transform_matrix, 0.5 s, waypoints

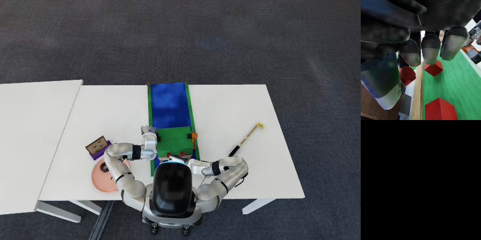R 222 -7 68, 56 1 -83, 3 -100 0, 18, tips -10 -82 123, -12 -113 123, -1 -83 78, 13 -85 73, 29 -88 66. L 308 114 141, -3 -19 -98, 98 19 -7, 17, tips 22 76 131, 19 105 130, 19 80 82, 32 83 74, 44 86 63. Camera -161 -29 1119, 51 1 -86, 5 -100 2
right matrix: 0.830 0.027 0.558 0.222 0.025 -1.000 0.011 -0.007 0.558 0.005 -0.830 0.068; gripper: 0.018; thumb: -0.010 -0.082 0.123; index: -0.012 -0.113 0.123; middle: -0.001 -0.083 0.078; ring: 0.013 -0.085 0.073; little: 0.029 -0.088 0.066
left matrix: -0.202 0.979 -0.032 0.308 0.964 0.192 -0.186 0.114 -0.176 -0.068 -0.982 0.141; gripper: 0.017; thumb: 0.022 0.076 0.131; index: 0.019 0.105 0.130; middle: 0.019 0.080 0.082; ring: 0.032 0.083 0.074; little: 0.044 0.086 0.063

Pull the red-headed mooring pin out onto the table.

right gripper: 0.000
left matrix: -0.188 0.982 -0.032 0.307 0.967 0.179 -0.183 0.110 -0.174 -0.065 -0.983 0.139; gripper: 0.032; thumb: 0.021 0.071 0.133; index: 0.019 0.109 0.132
